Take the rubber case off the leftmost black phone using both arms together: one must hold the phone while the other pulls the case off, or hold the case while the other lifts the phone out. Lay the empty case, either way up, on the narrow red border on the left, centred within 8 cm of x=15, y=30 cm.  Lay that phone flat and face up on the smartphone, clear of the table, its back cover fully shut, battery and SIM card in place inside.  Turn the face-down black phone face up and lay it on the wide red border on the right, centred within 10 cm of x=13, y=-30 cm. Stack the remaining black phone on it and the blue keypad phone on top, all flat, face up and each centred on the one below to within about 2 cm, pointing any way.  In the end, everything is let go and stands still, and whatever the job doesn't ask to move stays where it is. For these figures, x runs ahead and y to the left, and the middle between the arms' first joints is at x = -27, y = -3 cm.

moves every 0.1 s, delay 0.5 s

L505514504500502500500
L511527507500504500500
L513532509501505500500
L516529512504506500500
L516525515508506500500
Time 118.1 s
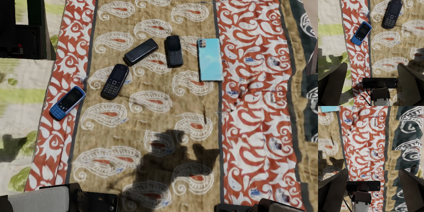C568 R574589300505589544600499491087 L435586311504587549600500491087

L515523515508506500500
L516524517508506500494
L516526518508507500494
L516525517507506499500
L516526517507507499500
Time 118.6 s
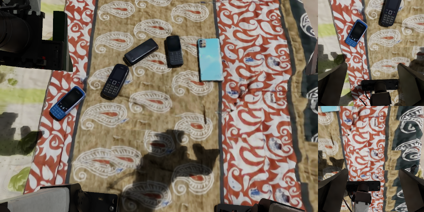C568 R574589300505589544600499491087 L439600313507590542599499486087

L517526518507507499500
L518527517506507499500
L519529517506508499500
L519533519505508499500
L518534518504508499500
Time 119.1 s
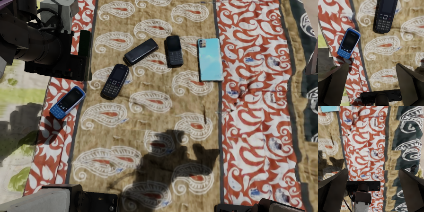C568 R574589300505589544600499491087 L444615316510590542598499479082

L515531518504507499495
L512525517504506499495
L511520516504505498500
L510518513504505498500
L510516510503505498500
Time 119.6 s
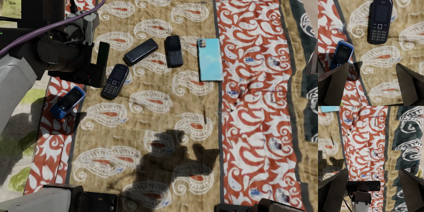C568 R574589300505589544600499491087 L450628320513589544596500472082

L509511507502504499500
L508509506502504499500
L507509505501504499500
L505511504501503499500
L505512504500503499500
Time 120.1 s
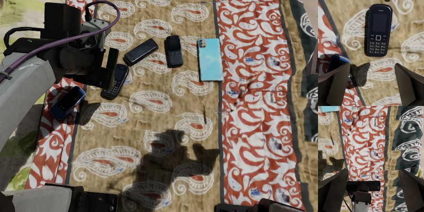C568 R574589300505589544600499491087 L452638324515588545595500469077

L505512503500503499500
L505510503500503499500
L505507501500503499500
L505505500500503499500
L505504500500503499500
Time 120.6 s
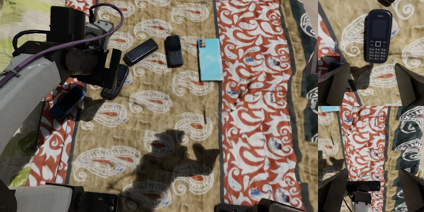C568 R574589300505589544600499491087 L453642326515587546595500468077

L505504499500503499500
L505504499500503499500
L505504498499503499500
L505503499499503499500
L505503499499503499500
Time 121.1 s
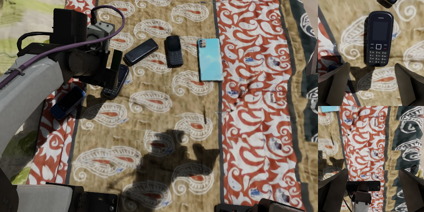C568 R574589300505589544600499491087 L453643327515587547595501468077

L505503499499503499500
L505503499500503499500
L505503499500503499500
L504502499
L504502499
L504503498
L504503498
L504503498
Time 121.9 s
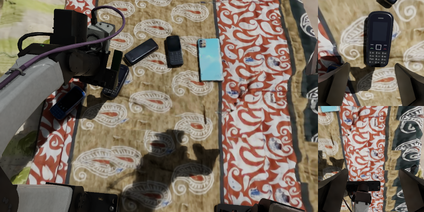C568 R574589300505589544600499491087 L453644327516587547595500467077

L504502499
L504502499
L503501499
L502501499
L502502499
L502501499
L502501499
L502501499
L502501499
L502501499
L502501499
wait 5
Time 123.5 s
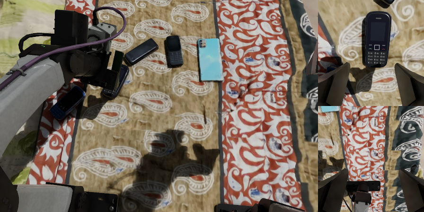C568 R574589300505589544600499491087 L454644327517587546594500466077

L504509502500501500500
L508517504
L508517503
L504517503
L501513505
L499514505
L499513504
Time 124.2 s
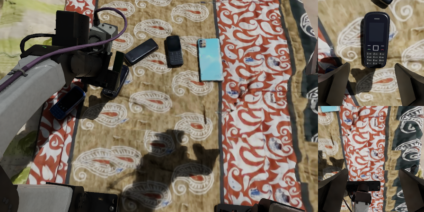C568 R574589300505589544600499491087 L455645327518587546593500465077

L499511503
L499508504
L499508504
L499509503
L499510502
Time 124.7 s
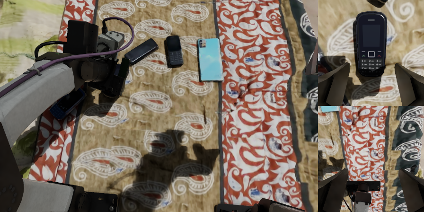C568 R574589300505589544600499491087 L457653327519587545593499463077

L499507502
L499503502
L499501503
L499501502
hold
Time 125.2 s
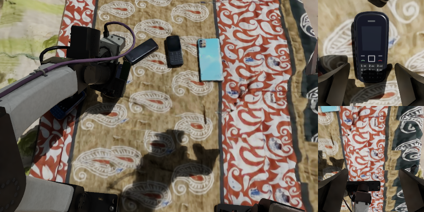C568 R574589300505589544600499491087 L457656327519587545593500463077

hold
hold
hold
hold
hold
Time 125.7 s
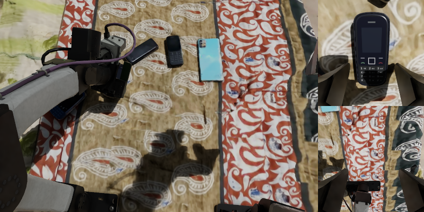C568 R574589300505589544600499491087 L457657328519587546593500463077

hold
hold
L499499500500500501460
L498499501500500501460
L499499500500500501460
L499499500500500500460
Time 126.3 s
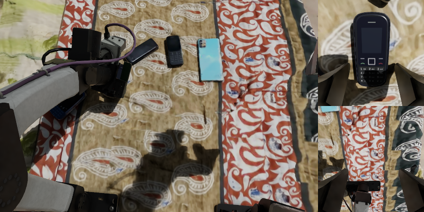C568 R574589300505589544600499491087 L457658328519587546593499463077

L499499500500500500460
L499499500500500500460
L499488500
L499478500
L499461500500498500490
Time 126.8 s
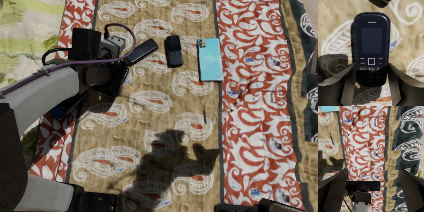C568 R574589300505589544600499491087 L457658328518587546593500464051

L499445499500496500490
L499448499502489500490
L499459496503483500490
L499478490501478501490
L498487489500475501490
L496491491501474501490
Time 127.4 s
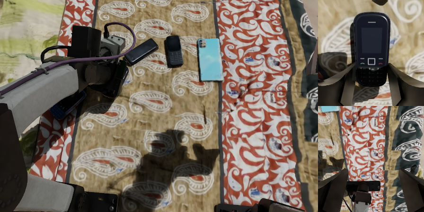C568 R574589300505589544600499491087 L457655327518588544593499464051

L494493491502473501490
L494500493502477501490
L494505496502481501490
L495508501503487501490
L496509506504491501490
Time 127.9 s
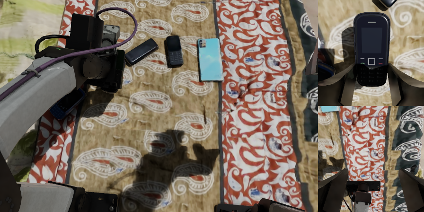C568 R574589300505589544600499491087 L458647327509588547599499483051

L498509509504495501490
L499509509503497501490
L499506509503498501490
L499504508504499501490
L499504507504499501490
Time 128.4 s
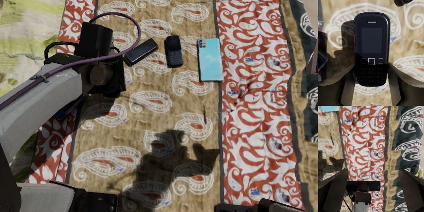C568 R574589300505589544600499491087 L458650323498588547600499506051

L499505507503499501490
L499505507503499501490
L499502507503499502490
L498499505503499502490
L498497505503499501490
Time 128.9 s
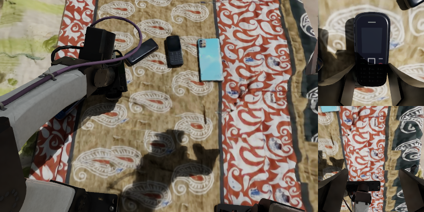C568 R574589300505589544600499491087 L458655325497588547600499509051

L498497505
L498497504
L498497504
L498497503
L498497503
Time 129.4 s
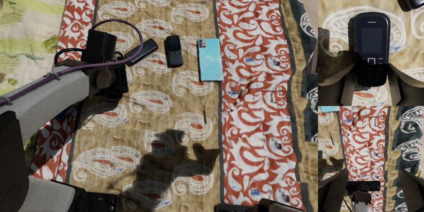C568 R574589300505589544600499491087 L458657325497588548600499509051

L498497503
L498497503
L498497503
L498497503
L498498503
L499498502
L499498501
L499498501
L499498501
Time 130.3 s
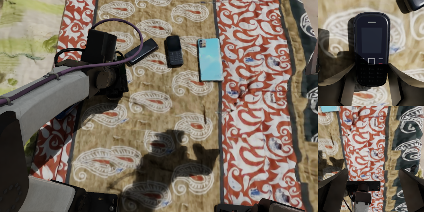C568 R574589300505589544600499491087 L458657326497587548600499509051

L499498501
L499498501
L499498501
L499498501
L499498501
L500498501
L500501501
L500503501
L500503501
L500502500
L500502500500500501527
L500502500500500501527
L500501500500500500524
L501502499
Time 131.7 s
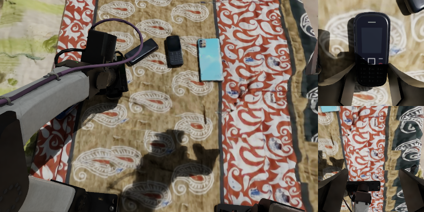C568 R574589300505589544600499491087 L457657326496587549600499510051

L501503498
L501503497
L500503497
R487505503 L500492497
R473511506500499500500 L500482496
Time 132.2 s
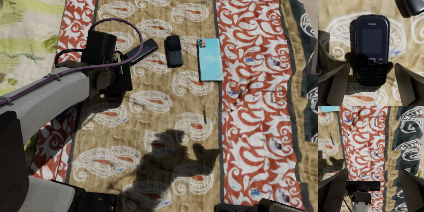C568 R574589300505589544600499491087 L457657327495586551600500510077

R464515508 L499467497497499499500
R464512507503500500500 L499452498497498498500
R476504506505503499500 L499453499498498497500
R475504507505503499500 L495465494495495493500
R470506509505503499500 L489479488490491489500
R463511509504502499500 L487486488488487484500
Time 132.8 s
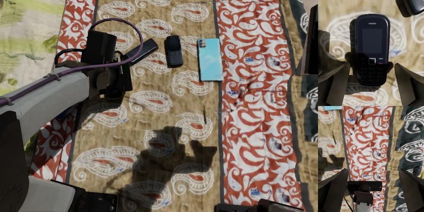C568 R568592302503591542600500494087 L457656327495587550600500510077

R462512509504503500500 L489487490488486481500
R464510510505504500500 L493488490488486479500
R465511512505504500500 L495489490487486477500
R464512513504504500500 L496491491487486477500
R463515513503504500500 L497493490486486476500
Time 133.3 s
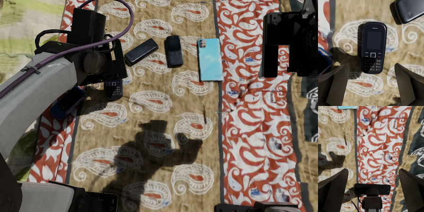C568 R554598304501591542600500499087 L455643329496587549598495517077

R462519515502504499500 L498493490486486476500
R462521514502503499500 L498492490486486476500
R462521515502503499500 L499490491487486475500
R462519514502503499500 L499490491487486475500
R462519515502503500495 L499489491487486475500
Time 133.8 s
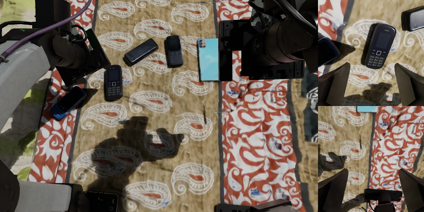C568 R538602307499590545600500502087 L447639329505591542589476539077

R461519515502503500495 L500488492487486474500
R460516515503503500500 L500487492487486474500
R459514516504502500500 L500487492487485474500
R458511517505502501500 L500486492487485473500
R458509518505502501500 L500485492488485473500
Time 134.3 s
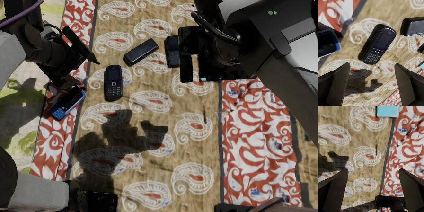C568 R521610310499590544600499504086 L442638329519591536571462559077

R457510518505502501500 L500484492488485473500
R457511517505502501500 L500483493488485473500
R458512516504502500500 L500482494488485472500
R458512516504502500500 L500482495488484472500
R457512516504501501500 L500482494488484471500
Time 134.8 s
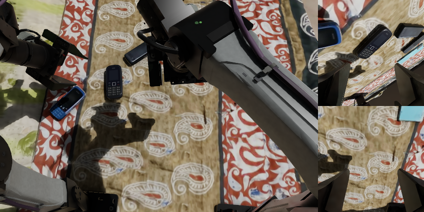C568 R505619313499590543600499506083 L436636329533589532547455576077

R458513514504501500500 L500481495488484471500
R458514513503501500500 L499479496489483471500
R457514513503501500500 L498479497489483471500
R459516512503501500495 L498478497489483471500
R461517510 L497478498489483470500
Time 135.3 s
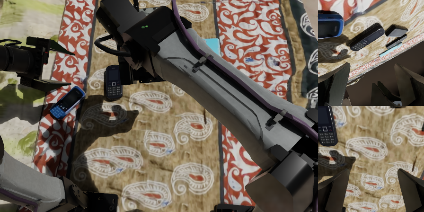C568 R488625318497589545600499508083 L431634329546582533519455587077

R476512505 L501480498491488476500
R480514504500501497500 L501479498491488476500
R485516502499501496500 L501479499492488476500
R485516503500501496500 L500480499492488477500
R491521500499501495500 L499481498492488477500
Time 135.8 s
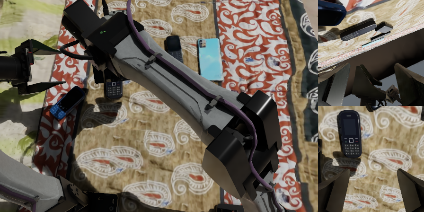C568 R470632323494588547600502510080 L426632329557573537490462592077

R496521498499501495500 L501482498492490478500
R499519499499502495500 L501483498493491479500
R499517500500502496500 L502484498493491480500
R498516501500502497500 L502484498494492481500
R498513501500502497500 L504485497494494483500
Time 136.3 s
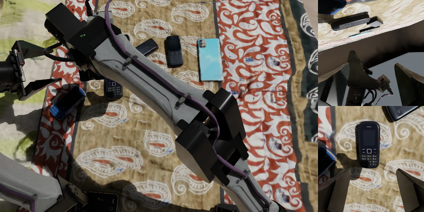C568 R460636327492587549599504511078 L423630329563566541471471591077

R497513501 L502485497494493482500
R497513502 L500485497493491480500
R496512502 L498485497492489477500
R496510503 L500486497492490478500
R496508503 L503488496493493480500
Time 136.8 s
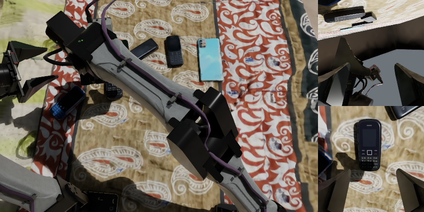C568 R459641326494588547599501511078 L421628330565561544460478589077

R496507502 L506489496494495483500
R497506502 L507490495494496484500
R497506502 L507491495495497485500
R497506502 L507491494495497486500
R497506501 L507491494495497486500
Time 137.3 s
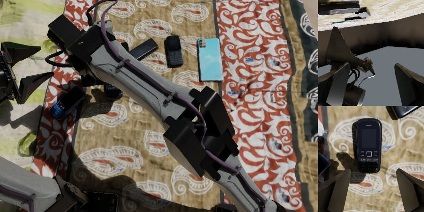C568 R459644327495588546599500510078 L418626330566557548452484586077

R497506501 L507492494495498486500
R497506502 L507491494496498486500
R497506501 L507491494496498487500
R497506501 L507491495496498487500
R497506502 L506491495496498487500
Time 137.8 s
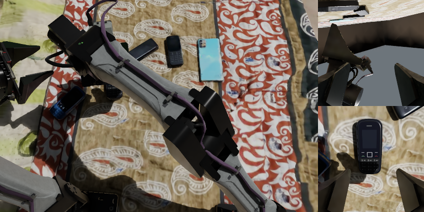C568 R459644327495588547599500510078 L418626330567556549450486585077

R497506501 L506491495496498487500
R497506501 L506491494496498487500
R494515501502500499500 L506491494496498487500
R492522501 L506491495496498487500
R492523500 L506491495496498487500
R495525499 L506491495496498487500
R497526499 L506491495496498487500
R499528499500500497500 L506491495496498487500
R499525499500500497500 L506492495496498488500
R498521500 L505492496497498491500
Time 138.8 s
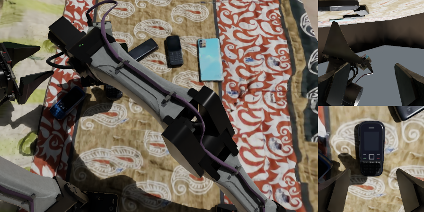C568 R458645327494588547599501510078 L418626330567556549450486585077

R499519499501500497500 L505494496498499493500
R501521498500500496500 L504495497498499495500
R501522498500500496500 L504496496497500495500
R501523498500500496500 L504497496497500496500
R501522497500500496500 L503497496497500496500
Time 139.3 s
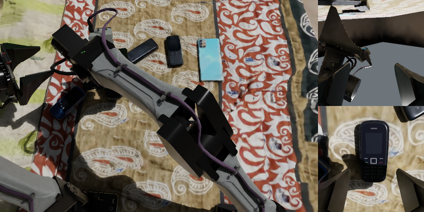C568 R457650327493588548599502511078 L419625330570552549448491585077

R501519497500500496500 L503497497498500497500
R501516497500500496500 L503497497498500497500
R501515497500500496500 L503497497498500497500
R502515497500500496500 L502497497498500497500
R502515497500500496500 L503497497498500497500
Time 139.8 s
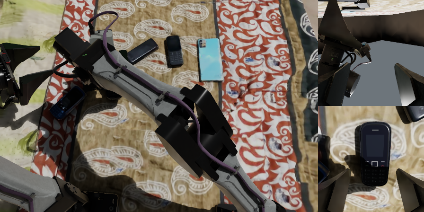C568 R457653328493587548599502511078 L419624330571551549447493585077

R502515497499500496500 L503497497498500497500
R502514497499500496500 L502497497498500497500
R502514497500500496500 L503497497498500497500
R502513497500500496500 L503497497498500497500
R502513497500500496500 L502497498498500497500
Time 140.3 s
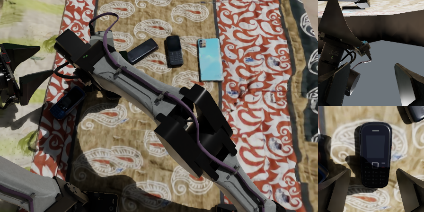C568 R456654328493587548599503511078 L419624330571551549447493585077

R502513497500500496500 L502497498498500497500
R502513497500500496500 L503497498498500497500
R502513497499500496500 L502497498499500497500
R502513496499500496500 L502497498
R502513496499500496500 L502497498499500497500
R502513496500500496500 L502497498
R502513497500500496500 L502497497
R502513496499500496500 L502497498
R502513497499500496500 L502498498
R502513497500500496500 L502498499
R502512497500500496500 L502498499
R502512497500500496500 L502498499
R502513497500500496500 L502498499
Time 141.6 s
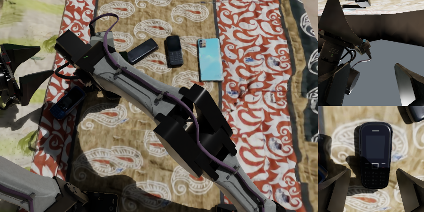C568 R456654328493587548599503511078 L419624329572550548447495585077

R502513496499500496500 L502499499
R502512497500500496500 L501499499
R502512497500500496500
R502512497500500496500
R502512497500500496500
R502512497500500496500
R502512497499500496500
R502510497499500497500
